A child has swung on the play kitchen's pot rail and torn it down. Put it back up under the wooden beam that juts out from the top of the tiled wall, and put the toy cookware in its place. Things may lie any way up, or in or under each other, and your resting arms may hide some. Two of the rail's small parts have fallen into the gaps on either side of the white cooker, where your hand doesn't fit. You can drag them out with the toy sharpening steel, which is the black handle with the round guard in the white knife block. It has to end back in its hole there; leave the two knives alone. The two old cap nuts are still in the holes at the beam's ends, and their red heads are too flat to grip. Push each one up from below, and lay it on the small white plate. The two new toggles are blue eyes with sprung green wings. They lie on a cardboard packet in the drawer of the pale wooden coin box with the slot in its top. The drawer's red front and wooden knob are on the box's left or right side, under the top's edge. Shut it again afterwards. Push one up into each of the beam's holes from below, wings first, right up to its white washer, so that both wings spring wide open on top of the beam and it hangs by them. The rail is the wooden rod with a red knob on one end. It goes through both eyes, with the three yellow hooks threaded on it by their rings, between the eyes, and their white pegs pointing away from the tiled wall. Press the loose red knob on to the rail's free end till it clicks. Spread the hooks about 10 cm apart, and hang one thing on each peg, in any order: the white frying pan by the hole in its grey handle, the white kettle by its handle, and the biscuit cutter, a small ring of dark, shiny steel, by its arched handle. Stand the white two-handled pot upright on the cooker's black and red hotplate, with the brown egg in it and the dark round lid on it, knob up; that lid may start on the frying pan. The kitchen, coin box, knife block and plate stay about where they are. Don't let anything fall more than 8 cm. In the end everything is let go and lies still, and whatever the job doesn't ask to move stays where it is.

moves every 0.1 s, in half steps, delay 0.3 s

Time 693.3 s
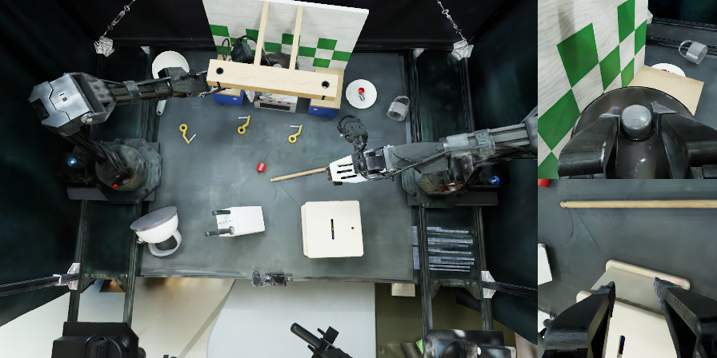C580 R541725288465594503591533525034 L506713366591523533535498406025

R545512451529444505500
R544512453528444506500
R544514458528444506500
R543518459527444508505
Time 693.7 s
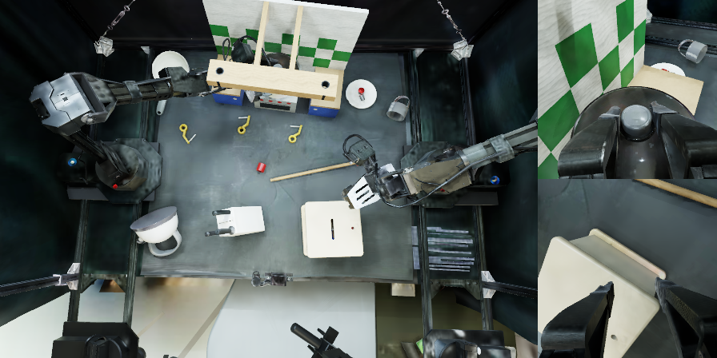C580 R549724279461592506576528559036 L506713366591523533535498406025

R543522459527444508505
R542526461526444510500 L502504501
R540530460528444511500
R535536460528446511500
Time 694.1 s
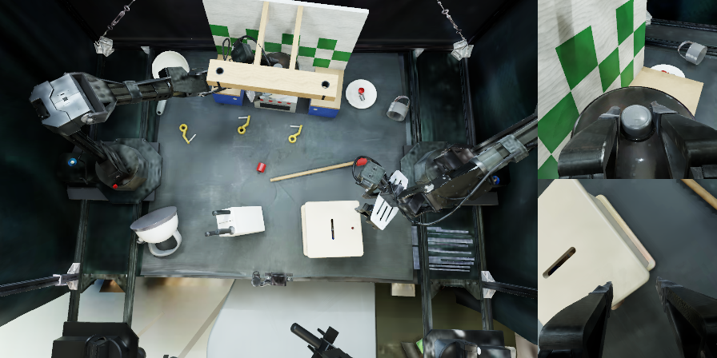C580 R556725272453588505550521584039 L506713366592522533535499406025

R534544462528448511500 L500504500
R527552462525456509500 L500504500
R521558461523462508500 L500504500
R513558468519474506500
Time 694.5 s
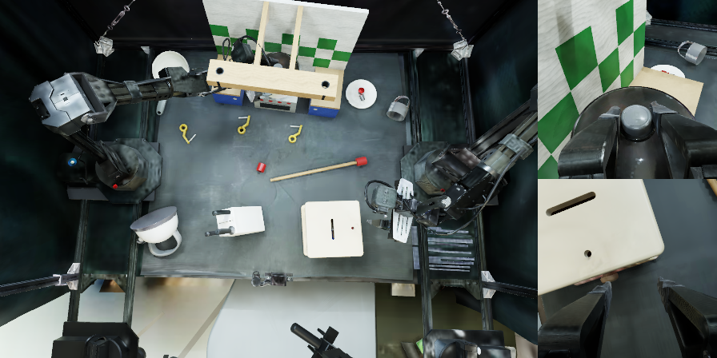C580 R563729265446584501518510598040 L506713366592522533534499406025

R507554474517482502500
R502538488512490500500
R501522494507494499500
R503514499 L500504500
